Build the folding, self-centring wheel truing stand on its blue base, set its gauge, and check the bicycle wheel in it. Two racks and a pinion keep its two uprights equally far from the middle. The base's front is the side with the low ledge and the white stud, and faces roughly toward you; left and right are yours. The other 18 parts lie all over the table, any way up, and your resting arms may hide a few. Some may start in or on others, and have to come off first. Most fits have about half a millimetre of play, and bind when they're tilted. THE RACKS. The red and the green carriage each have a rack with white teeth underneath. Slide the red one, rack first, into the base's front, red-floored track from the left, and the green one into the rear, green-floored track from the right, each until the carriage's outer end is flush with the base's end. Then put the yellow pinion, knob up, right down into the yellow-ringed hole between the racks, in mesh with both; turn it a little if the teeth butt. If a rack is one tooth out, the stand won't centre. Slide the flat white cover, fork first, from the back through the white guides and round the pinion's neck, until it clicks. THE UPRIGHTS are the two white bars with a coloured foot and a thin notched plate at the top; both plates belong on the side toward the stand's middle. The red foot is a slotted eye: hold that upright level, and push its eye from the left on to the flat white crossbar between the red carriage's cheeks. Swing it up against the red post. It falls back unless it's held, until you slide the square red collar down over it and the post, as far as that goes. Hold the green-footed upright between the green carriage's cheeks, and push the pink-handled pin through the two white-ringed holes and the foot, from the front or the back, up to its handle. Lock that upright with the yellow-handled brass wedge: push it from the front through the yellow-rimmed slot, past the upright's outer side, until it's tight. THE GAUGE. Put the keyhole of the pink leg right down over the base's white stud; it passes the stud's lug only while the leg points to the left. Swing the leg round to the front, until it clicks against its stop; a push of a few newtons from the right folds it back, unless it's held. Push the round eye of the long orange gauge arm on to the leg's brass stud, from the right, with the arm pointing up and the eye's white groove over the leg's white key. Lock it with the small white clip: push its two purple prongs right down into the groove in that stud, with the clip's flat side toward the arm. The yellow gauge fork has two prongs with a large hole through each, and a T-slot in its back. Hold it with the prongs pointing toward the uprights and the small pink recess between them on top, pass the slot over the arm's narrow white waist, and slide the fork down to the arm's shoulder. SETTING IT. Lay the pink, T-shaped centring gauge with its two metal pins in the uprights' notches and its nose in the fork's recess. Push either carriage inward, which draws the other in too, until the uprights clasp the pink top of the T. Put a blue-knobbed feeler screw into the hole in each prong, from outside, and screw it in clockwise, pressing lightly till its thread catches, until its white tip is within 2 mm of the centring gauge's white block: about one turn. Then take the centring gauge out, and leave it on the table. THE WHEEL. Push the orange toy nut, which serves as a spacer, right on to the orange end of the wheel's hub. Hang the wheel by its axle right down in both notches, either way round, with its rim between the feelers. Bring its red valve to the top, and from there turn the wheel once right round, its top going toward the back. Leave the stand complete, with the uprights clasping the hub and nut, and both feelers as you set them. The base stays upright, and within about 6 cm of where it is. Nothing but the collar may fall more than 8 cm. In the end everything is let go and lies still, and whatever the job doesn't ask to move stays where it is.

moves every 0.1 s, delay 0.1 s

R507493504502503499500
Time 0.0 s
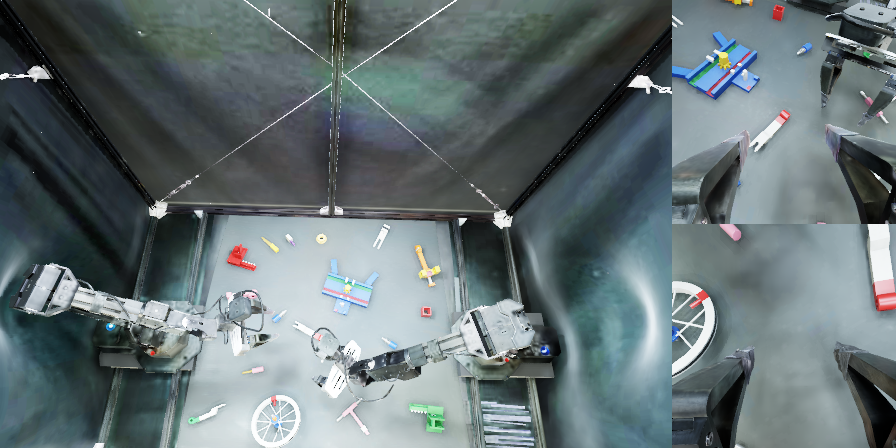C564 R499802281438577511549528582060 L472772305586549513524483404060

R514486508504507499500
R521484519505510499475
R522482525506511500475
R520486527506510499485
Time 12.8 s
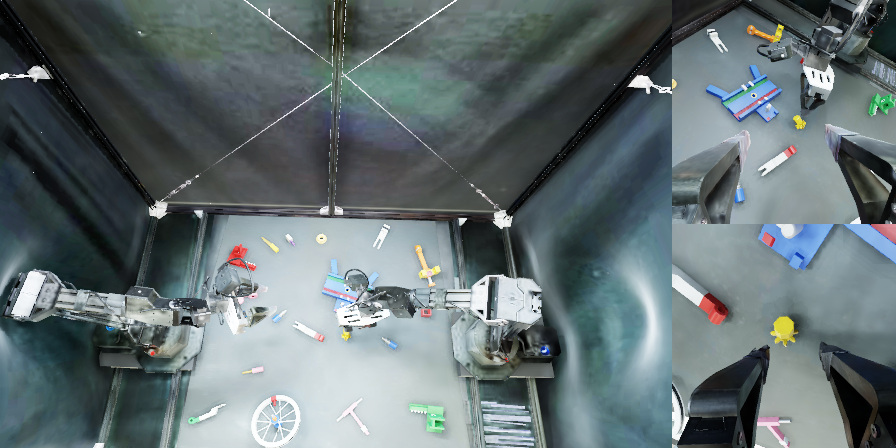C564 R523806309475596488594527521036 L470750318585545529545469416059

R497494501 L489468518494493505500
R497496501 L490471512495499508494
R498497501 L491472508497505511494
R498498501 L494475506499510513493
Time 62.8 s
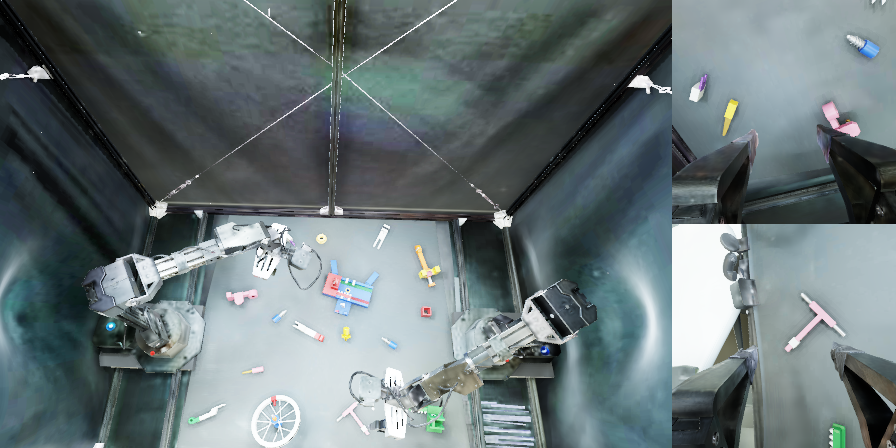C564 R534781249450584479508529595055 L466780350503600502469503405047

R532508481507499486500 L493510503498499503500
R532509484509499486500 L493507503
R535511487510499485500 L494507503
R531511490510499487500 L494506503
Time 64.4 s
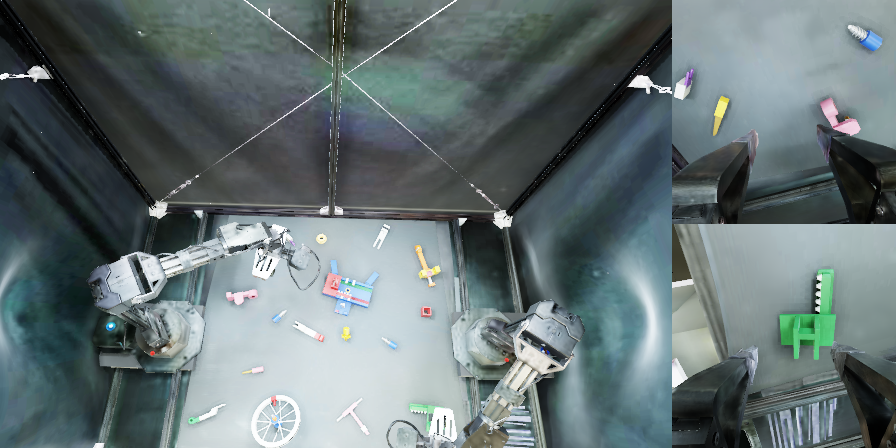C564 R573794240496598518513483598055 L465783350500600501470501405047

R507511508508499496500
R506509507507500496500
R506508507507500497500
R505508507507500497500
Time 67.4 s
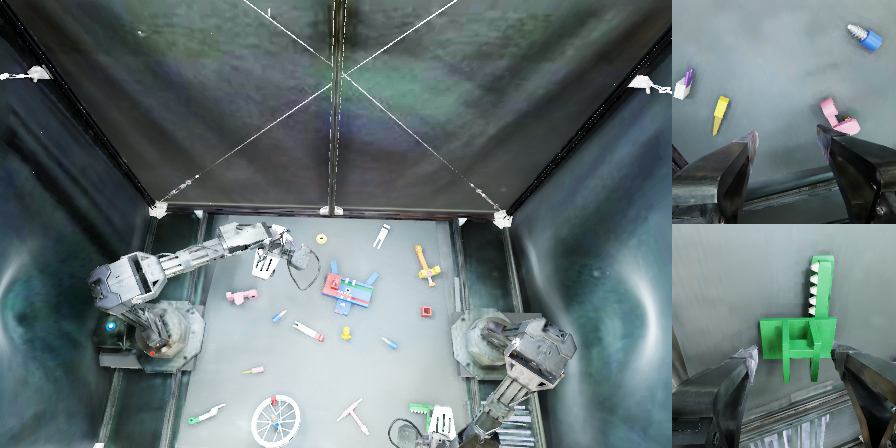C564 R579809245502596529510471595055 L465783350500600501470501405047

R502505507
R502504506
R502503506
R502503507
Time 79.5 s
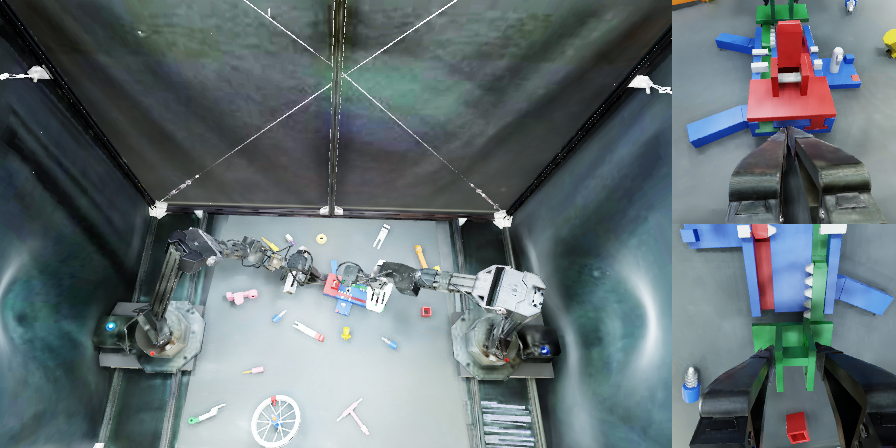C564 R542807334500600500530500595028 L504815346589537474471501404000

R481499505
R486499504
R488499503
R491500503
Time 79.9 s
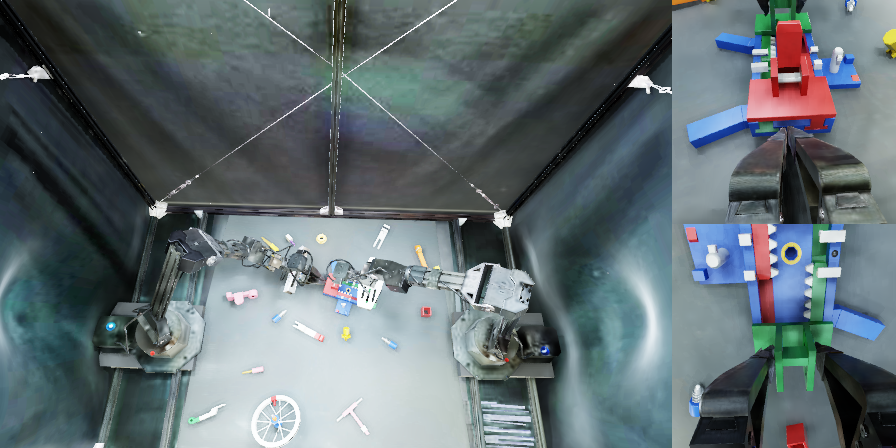C564 R537807336500600500530500595028 L504815346589537474471501404000

R491500502
R492499502
R492500502
R494499502
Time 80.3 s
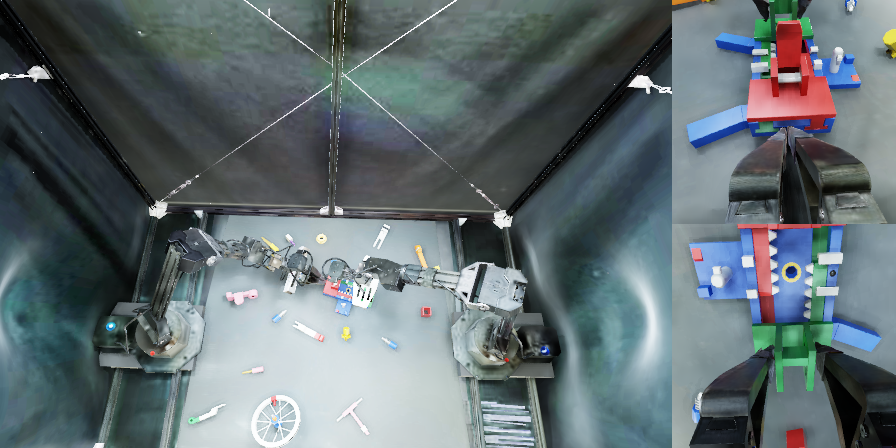C564 R534807337500600500530500595028 L505815346589537474471501404000

R495499502
R497500501
hold
hold
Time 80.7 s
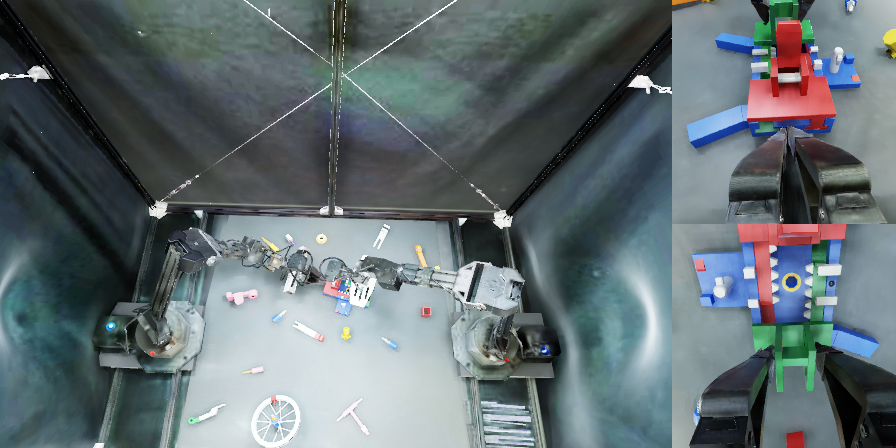C564 R533807337500600500530500595028 L505815346589537474471501404000

hold
hold
R499499500499500500521 L495500501
R500499500499499500521 L489500504
R500493500500499500518 L485500505
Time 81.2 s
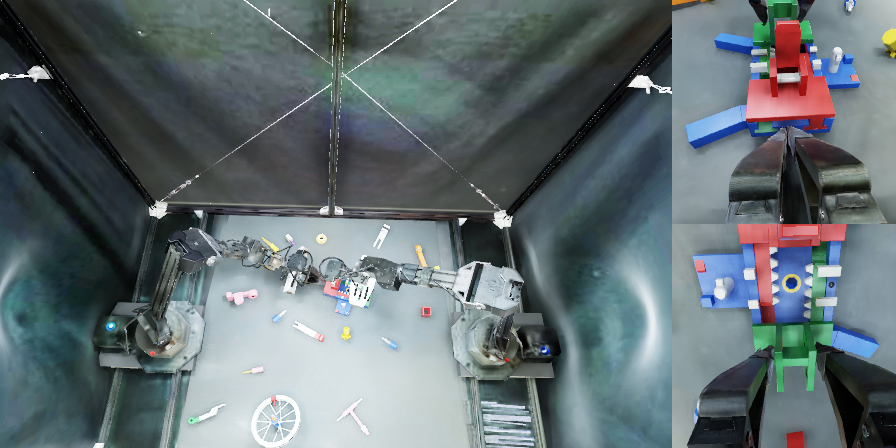C564 R532807337500600500530500595037 L504815346589537473470501405000

R501489500 L480501509
R500475501 L484500513
R499463501 L488500514500497499500
R498463500499496503500 L492500511
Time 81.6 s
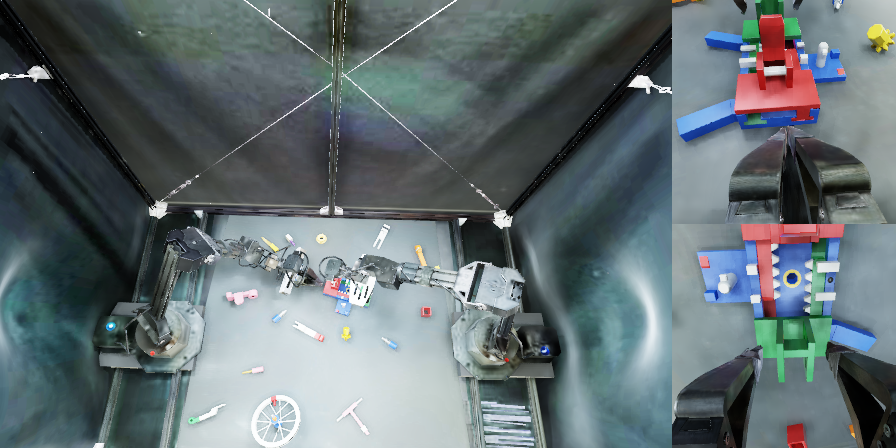C564 R533802337501600499530500595047 L501815345588537471468501405000

R498471500497492504500 L492501510500497500500
R496475498494486506500 L492502511500496501500
R496476497493483506500 L492502510500496501500
R494478495492482507500 L495501510500497501500
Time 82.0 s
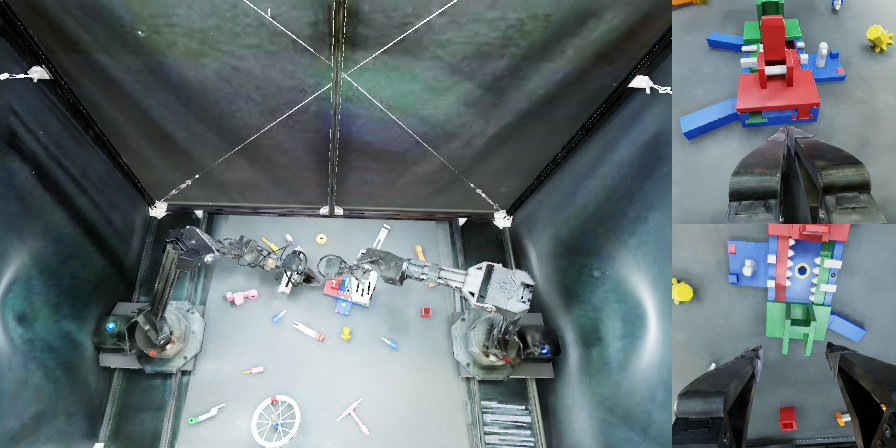C564 R532795336498600494517506598047 L501815345589536471469501405000

R493481493492482507500 L497500507
R493484492491481507500 L499500503
R492486491491481508500
R492491491491481507500
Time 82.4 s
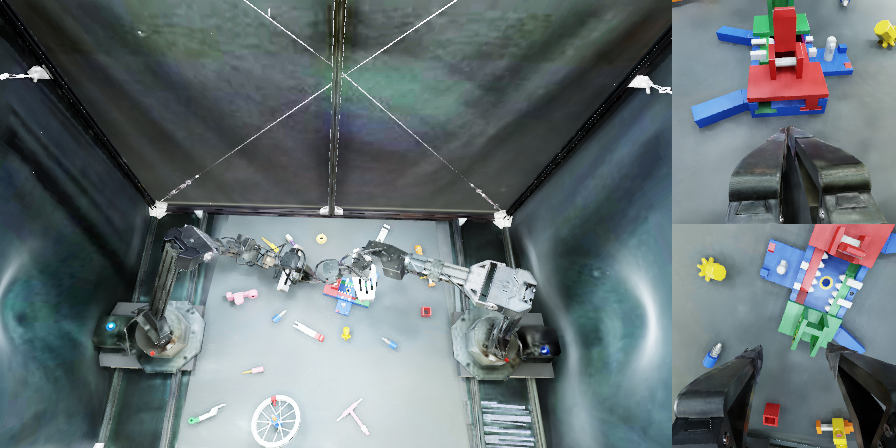C564 R529789332493598482489517598047 L499815347589537473471501404000

R492494490491482507500
R492499490491482506500
R491501489491481506500
R492504489491481505500
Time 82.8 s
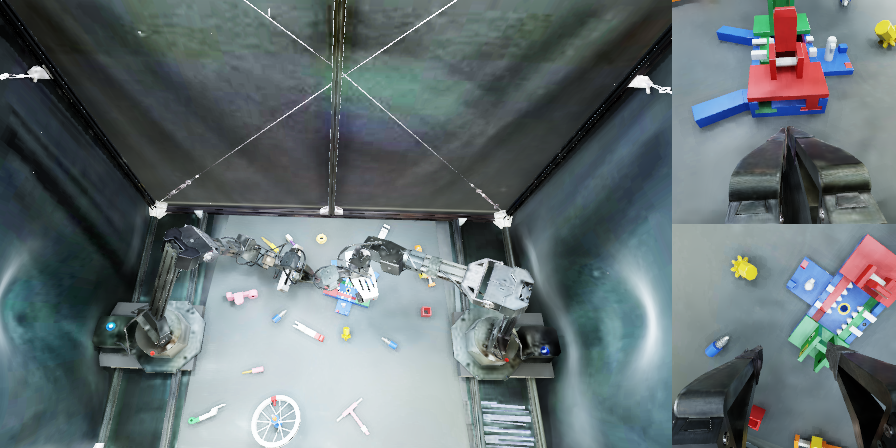C564 R527788329491596472468523592047 L499815348589537473471501404000

R491505489491481505500
R491506489490481506500
R492507488490481506500
R493509488490481506500
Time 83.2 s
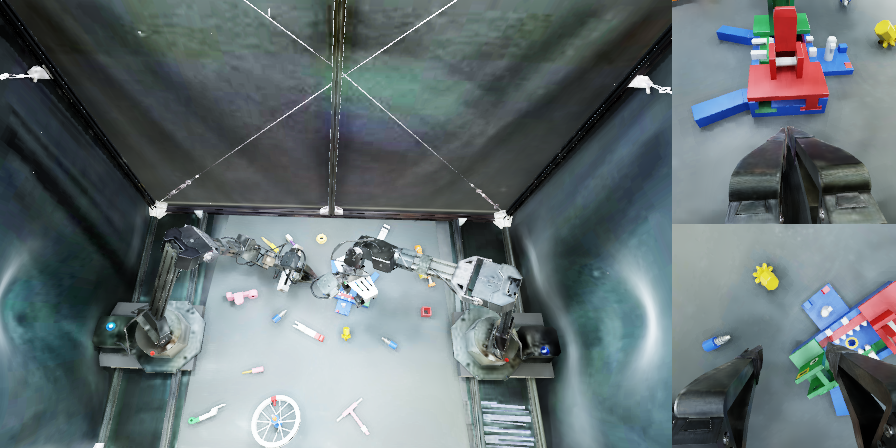C564 R523791325494591460442530576047 L499815347589537473471501404000

R493511487490481506500
R494513486491481506500
R494514485490481505500
R494514484491481505500
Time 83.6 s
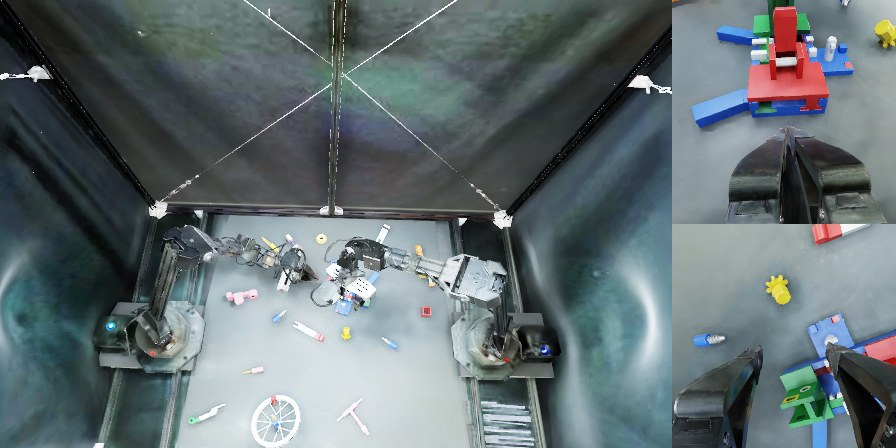C564 R521796322498587450425532558047 L499815347589537473471501404000

R496514483491482505500
R497510486493486504500
R498507488494489503500
R500506490495492502500
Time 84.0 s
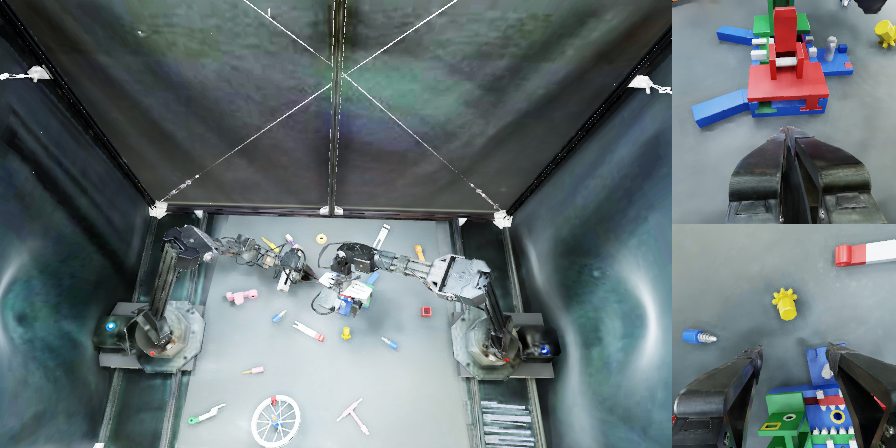C564 R519800318504583444415532541047 L499815347589537473471501404000

R500506490496493502500
R500506490496493502500
R500505491496493502500
R500504491496493502500
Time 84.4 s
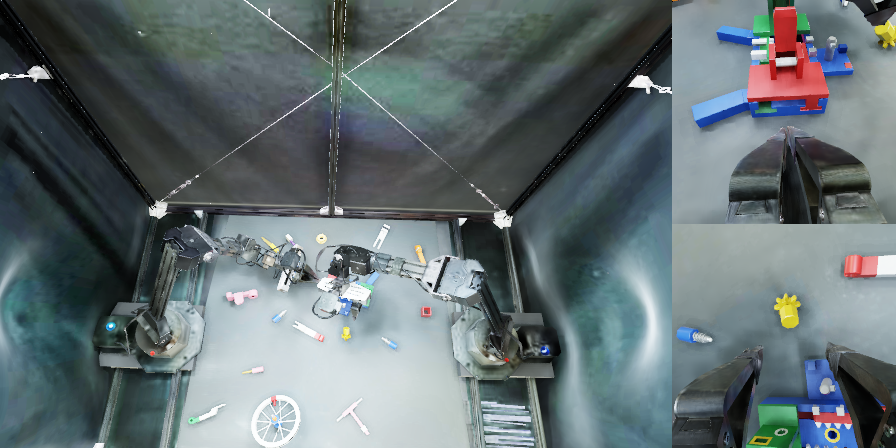C564 R519803316506581442411531534047 L499815347589537473471501404000

R501504492497494502500
R500501494498496502500
R501500495498498501500
R501499496
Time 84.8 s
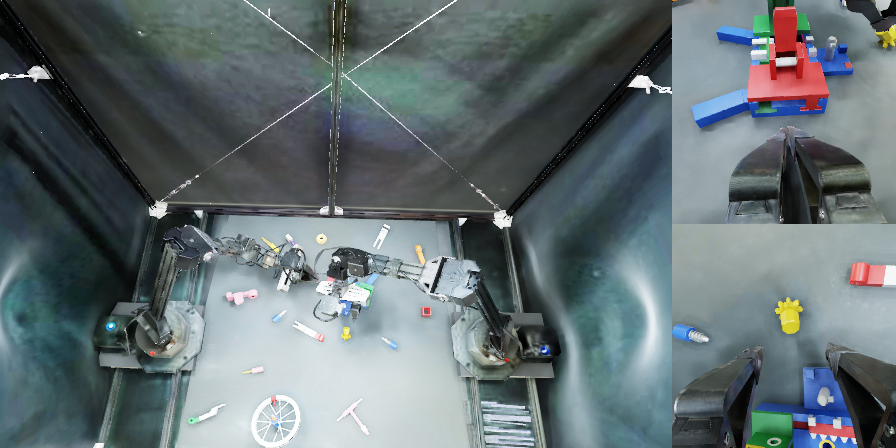C564 R519804315507580441409530530047 L499815347589537473471501404000

R501499496
R501498496
R501498496
R501499497
R501499498
hold
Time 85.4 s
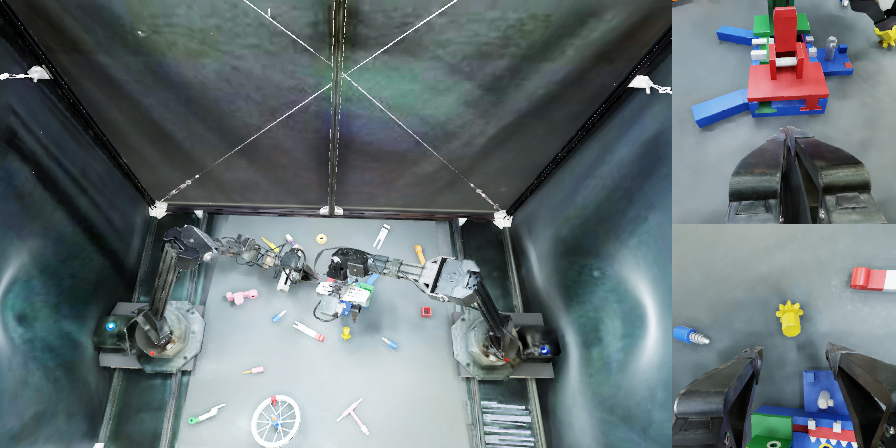C564 R519804314508579440409530529047 L499815347589537473471501404000

hold
hold
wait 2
R501507496500498500500
R502513492500497501500
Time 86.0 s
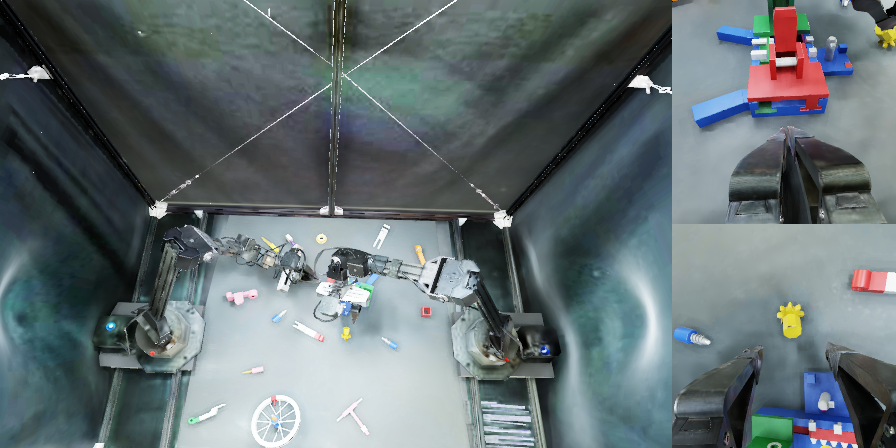C564 R519804314508579440409530528047 L499815347589537473471501404000

R502518491500497500500
R503515491
R502513493
R503511494
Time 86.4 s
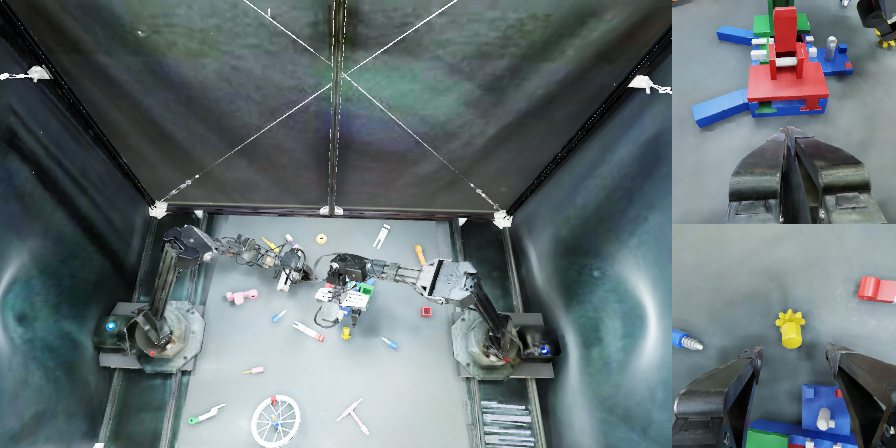C564 R519808311509580440408529525047 L499815347589537473471501404000

R503511494
R503511494
R503509496
R503509496
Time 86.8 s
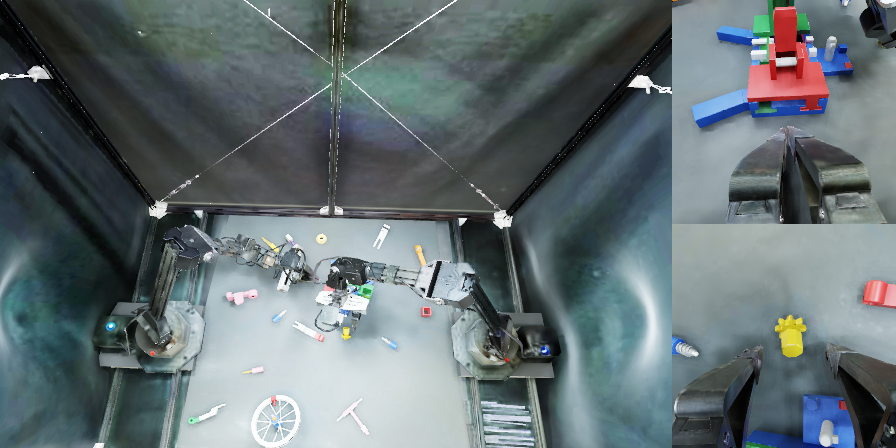C564 R519811309509580440408529525047 L499815347589537473471501404000

R503509495
R503508496
R502506497
R503504499
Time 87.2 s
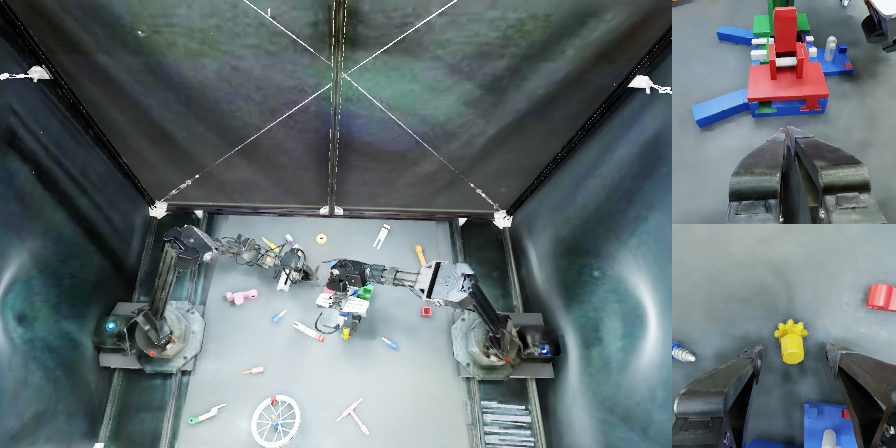C564 R519812308509580440408529525047 L499815347589537473471501404000

R502504499
R502503500
R502503499
R501501499
R500500501
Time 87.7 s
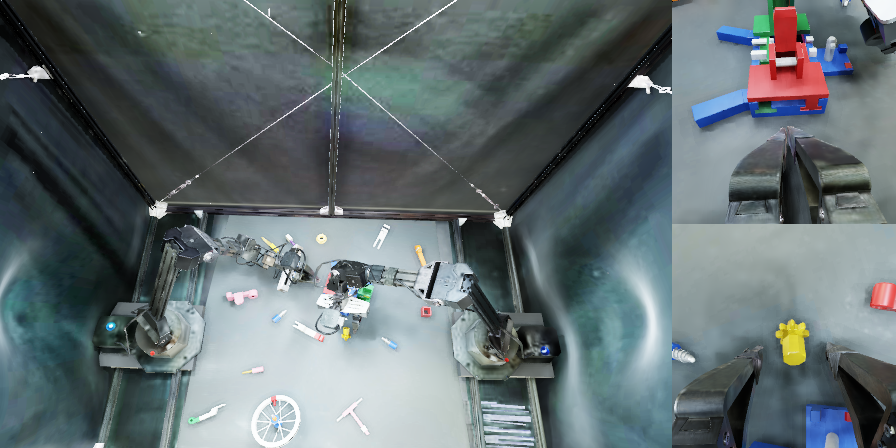C564 R520813308509579440408530525047 L499815347589537473471501404000

hold
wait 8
R500500500500499500460
R500500500500499500460
R499500500500499501466
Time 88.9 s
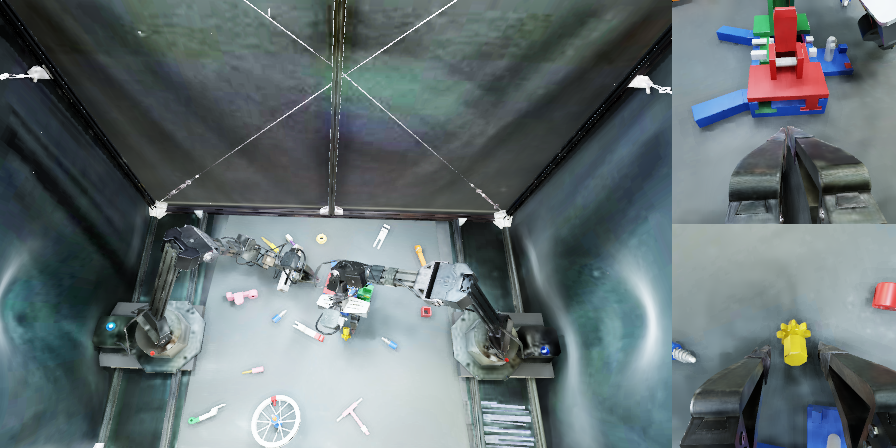C564 R520813308510579440408531525016 L499815347589537473471501404000

R499500500500500501485
R499499500501500501485
R499500501500500500485
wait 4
R499496500
R499491500
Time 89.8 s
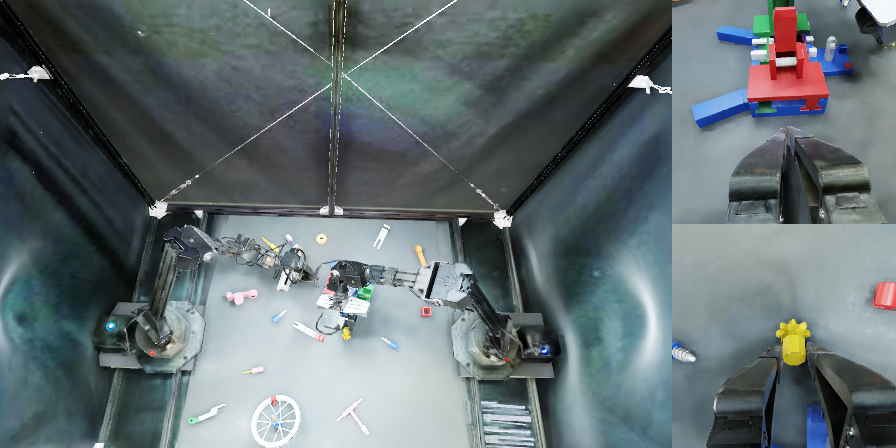C564 R520813308510579440408530524016 L499815347589537473471501404000

R499481500
R499472500
R498470501503497504490
R498473502505493506490
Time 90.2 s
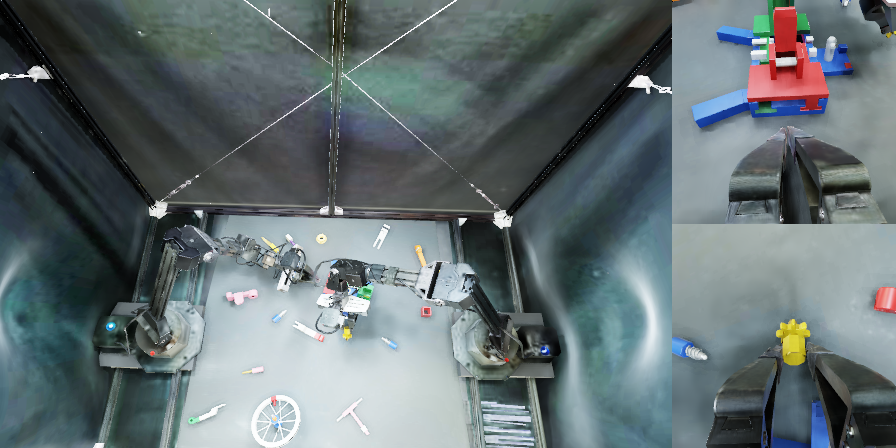C564 R521808308512579440408531523016 L499815347589537473471501404000

R498476506507488507490
R498478508508485508490
R498479512509483510490
R498481514510482510490
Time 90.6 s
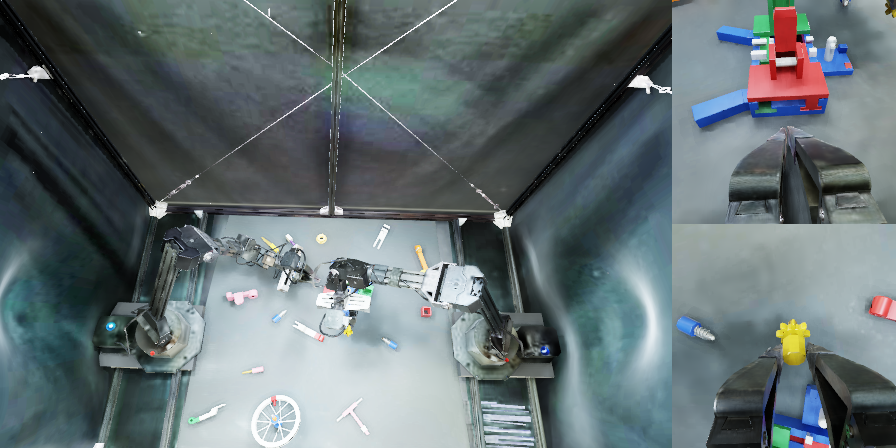C564 R521802310515585449403522509016 L499815347589537473471501404000

R499484516510483510490
R499484517510483510490
R499486518510483510490
R499487518510483510490
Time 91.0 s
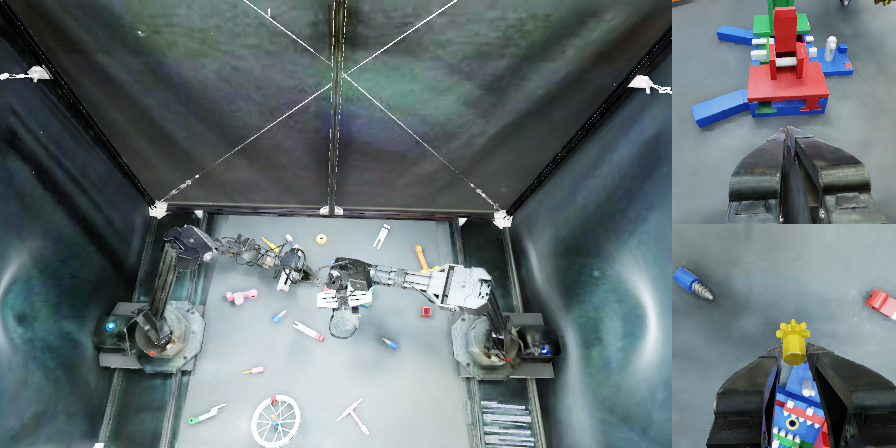C564 R521799316515591462401512490016 L499815347589537473471501404000

R499489519511483510490
R500490520511483510490
R502492519510483509490
R503493519510483508490
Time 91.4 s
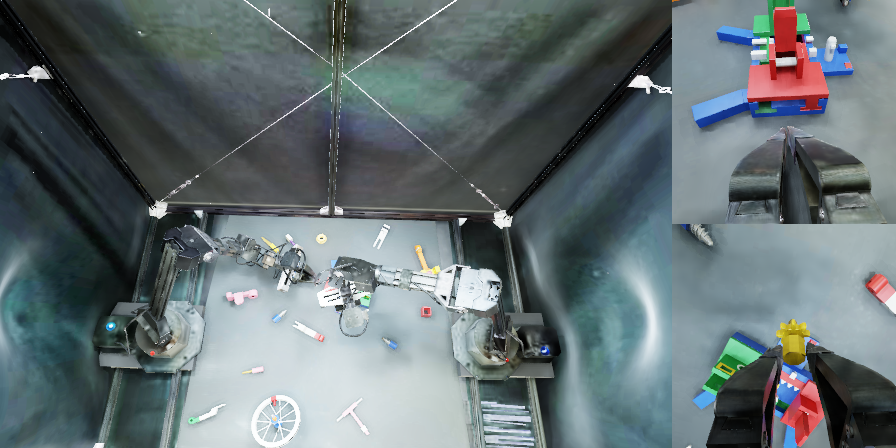C564 R520796322511597477405504469016 L499815347589537473471501404000

R504495520510483508490
R503495520510483508490
R503496519510483508490
R504496520510483509490
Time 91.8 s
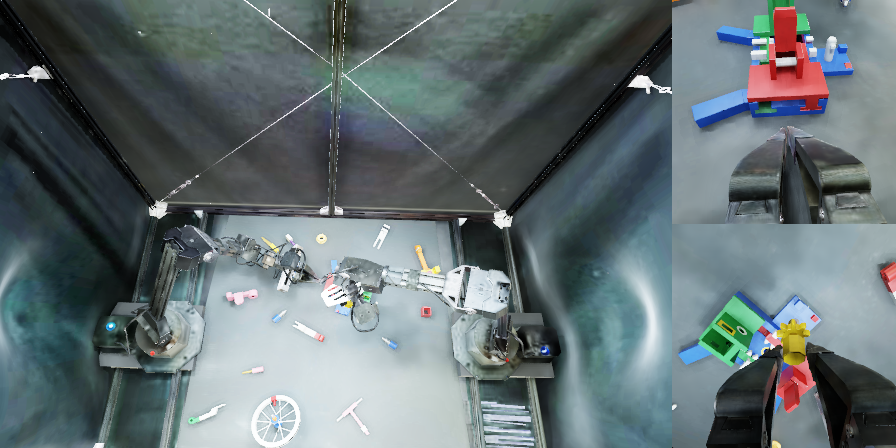C564 R520795328506599488412500452016 L499815347589537473471501404000

R504498520510483509490
R504499520510484508490
R504501520510484508490
R504501521510484509490
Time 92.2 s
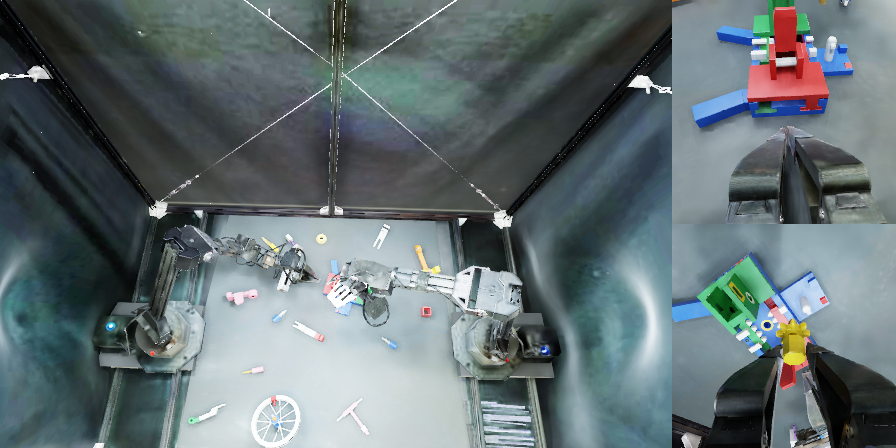C564 R520795334496600501428498431016 L499815347589537473471501404000

R505505519510484508490
R505507518510485508490
R505511514509486507490
R504511510508488506490
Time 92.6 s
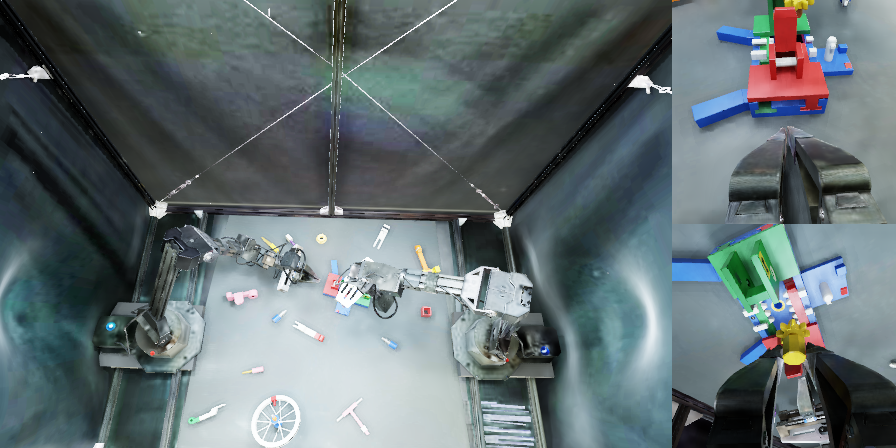C564 R520798338485598511443500418016 L499815347589537473471501404000

R504511508506491505490
R504508506505493504490
R505507505503497502490
R505507505
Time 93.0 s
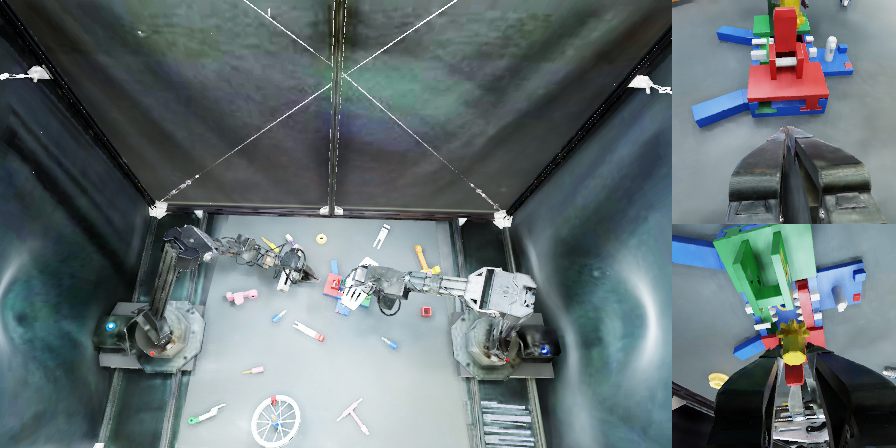C564 R520801339479597514451502413016 L499815347589537473471501404000

R505508505
R505510504
R506509504
R506508504
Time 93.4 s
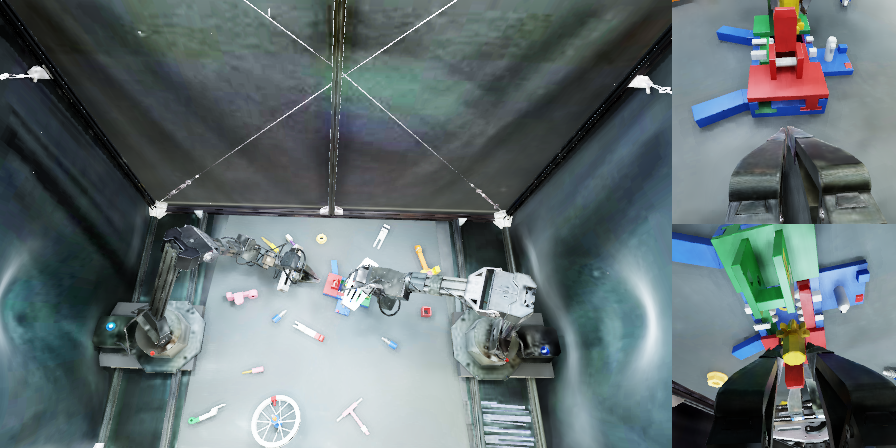C564 R520802340477596515452502413016 L499815347589537473471501404000

R507507504
R506507503
R506506503
R506506503
R504504504
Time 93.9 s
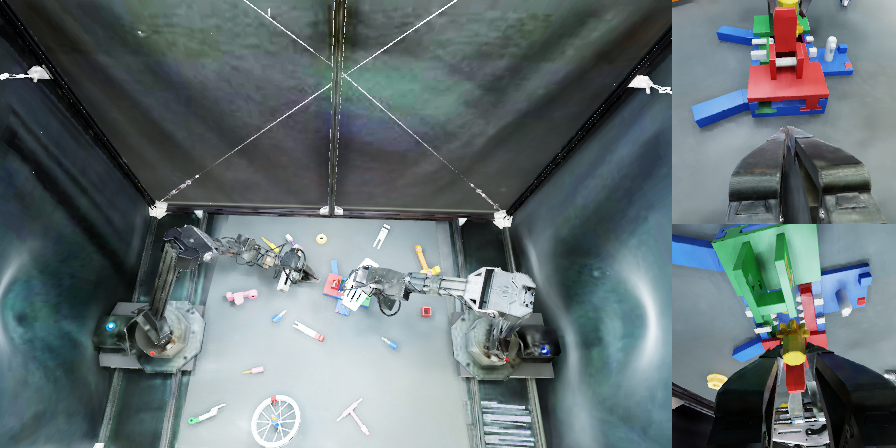C564 R521803340478596515452503413016 L499815347589537473471501404000

R503503502
R502502501
hold
hold
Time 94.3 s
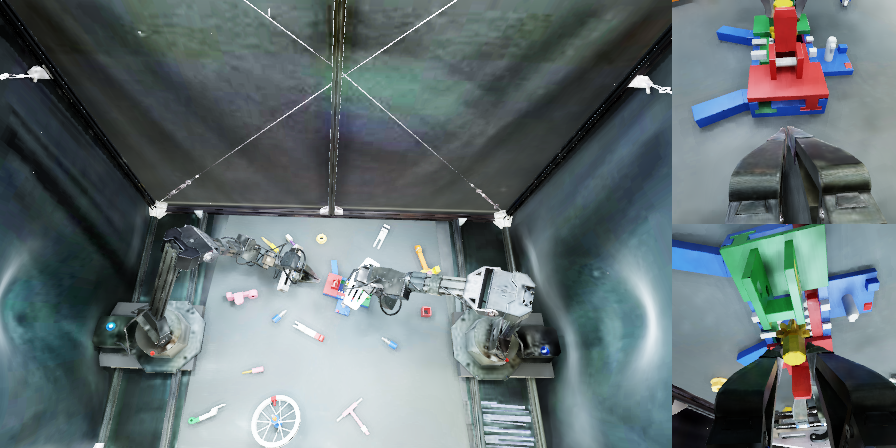C564 R521804341479597515451503413016 L499815347589537473471501404000

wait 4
R499502500500499501490
R499506500
R499508501499498501490
R499507501
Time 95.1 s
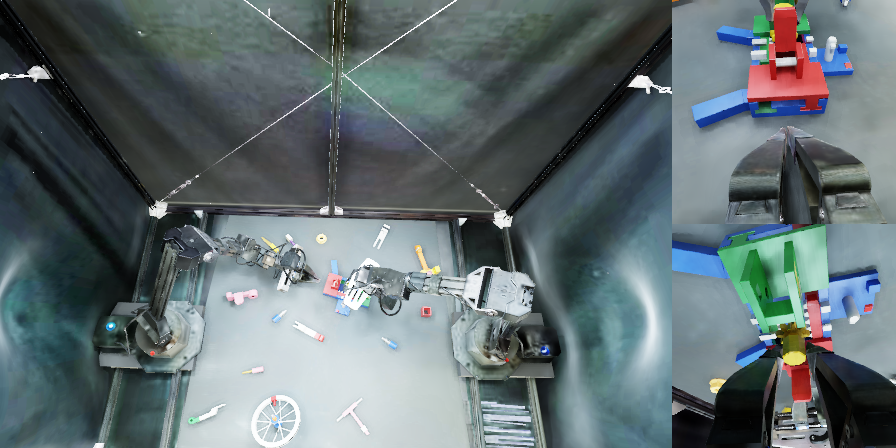C564 R521805341478596515452503412016 L499815347589537473471501404000

R500503501
hold
hold
hold
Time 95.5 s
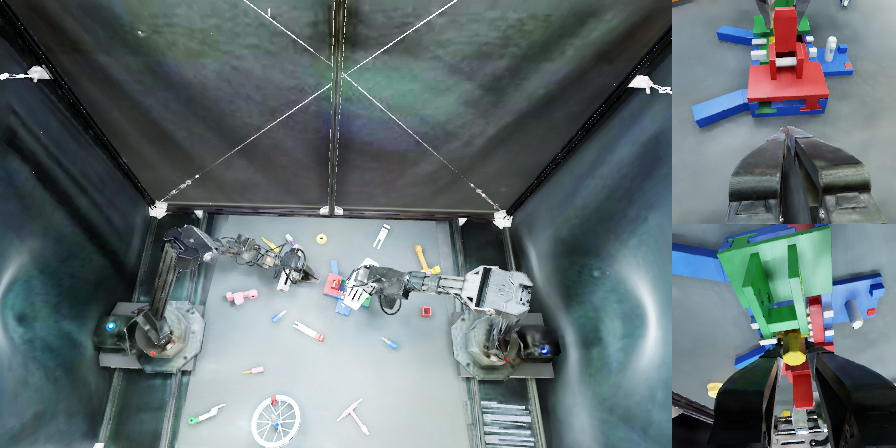C564 R521806341478596514453502412016 L499815347589537473471501404000

hold
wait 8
R499500500
R500501500500499501490
R499501499
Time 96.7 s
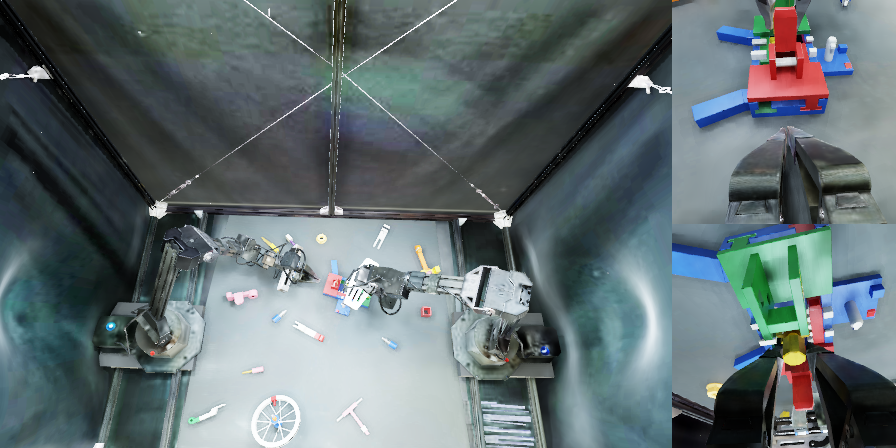C564 R521806341477596514453502412016 L499815347589537473471501404000

R499501500
R499501501
R500502500
R501505500
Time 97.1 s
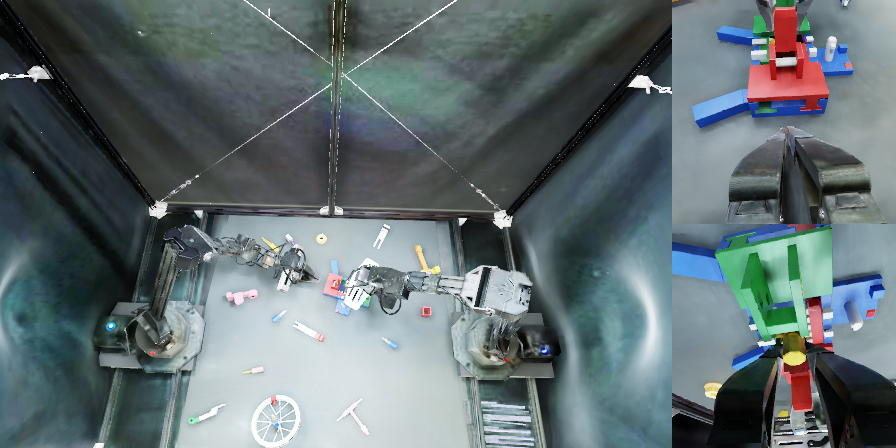C564 R521807341477596514454501411016 L499815347589537473471501404000

R500505500
R499506500
R500506500
R500505500
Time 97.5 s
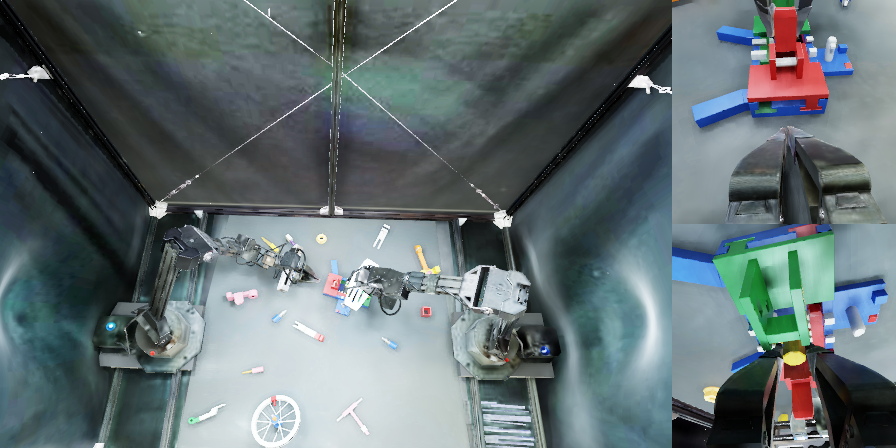C564 R521809341477596514454501411016 L499815347589537473471501404000

R500505501
R499503500
hold
hold
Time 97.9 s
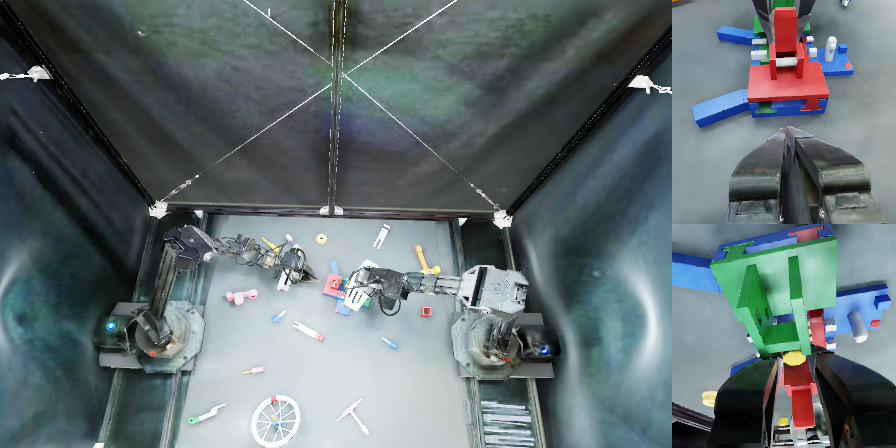C564 R521810341477596514454501411016 L499815347589537473471501404000

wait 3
R500500500500500500514
R500500500500500500509
R500500500500500500507
hold
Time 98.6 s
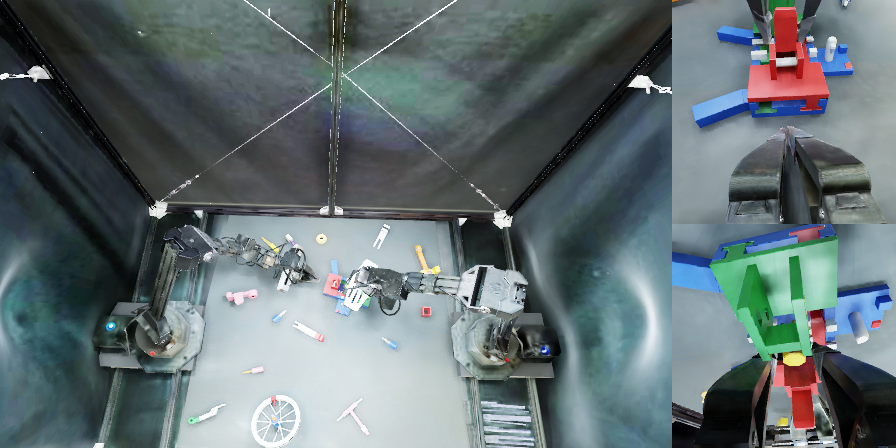C564 R521810341477596514454502411025 L499815347589537473471501404000

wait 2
R501493499
R502488499
R505475497
R507464495
